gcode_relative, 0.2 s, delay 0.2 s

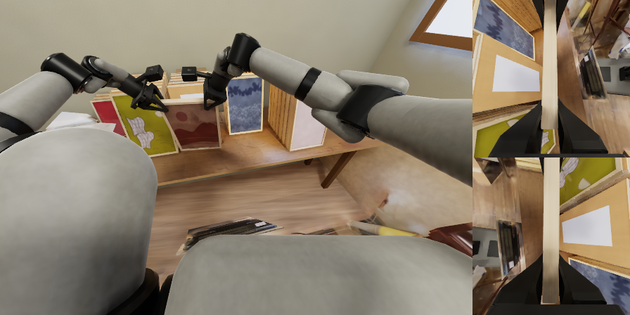R 585 166 296, 17 50 -85, 96 12 26, 19. L 566 311 296, 28 -58 -77, -96 -12 -26, 17. Base. Camera 66 59 557, 70 0 -71, 0 -100 0

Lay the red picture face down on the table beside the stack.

T1 G91 G1 X-7.6 Y-8.9 Z7.4 A-0.4 B-0.5 C-0.9 S0.0
T2 G91 G1 X-5.5 Y-8.5 Z6.0 A-0.3 B-0.6 C-1.0 S0.0
